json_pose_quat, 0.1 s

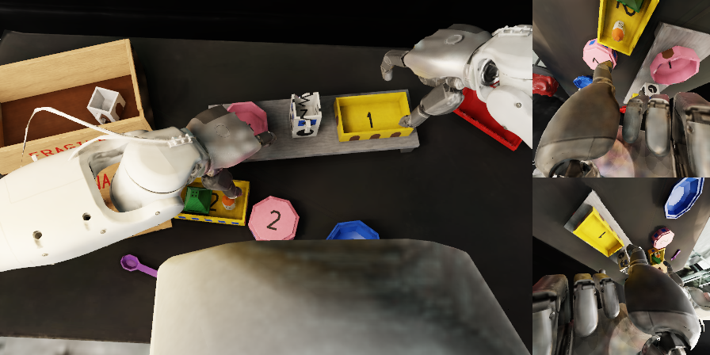R 506 -158 173, -1 9 -100, -97 -25 -1, 67, tips -63 -52 202, -62 -132 203, -28 -75 100, -8 -78 93, 10 -86 82. L 402 86 107, 7 -10 -99, 90 -43 10, 80, tips -57 52 198, -58 146 198, -26 77 97, -6 79 93, 13 86 84. Camera 175 37 783, 30 2 -96, 6 -100 0
{"right": {"position": [0.506, -0.158, 0.173], "rotation": [0.030, -0.790, 0.612, 0.033], "gripper": 0.067, "thumb": [-0.063, -0.052, 0.202], "index": [-0.062, -0.132, 0.203], "middle": [-0.028, -0.075, 0.100], "ring": [-0.008, -0.078, 0.093], "little": [0.010, -0.086, 0.082]}, "left": {"position": [0.402, 0.086, 0.107], "rotation": [0.060, 0.844, 0.533, 0.004], "gripper": 0.080, "thumb": [-0.057, 0.052, 0.198], "index": [-0.058, 0.146, 0.198], "middle": [-0.026, 0.077, 0.097], "ring": [-0.006, 0.079, 0.093], "little": [0.013, 0.086, 0.084]}}

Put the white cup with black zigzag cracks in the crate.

{"right": {"rotation": [0.030, -0.790, 0.611, 0.033], "gripper": 0.068}, "left": {"position": [0.429, 0.050, 0.132], "rotation": [0.080, 0.898, 0.431, 0.026], "gripper": 0.058, "thumb": [-0.053, 0.063, 0.198], "index": [-0.053, 0.134, 0.199]}}
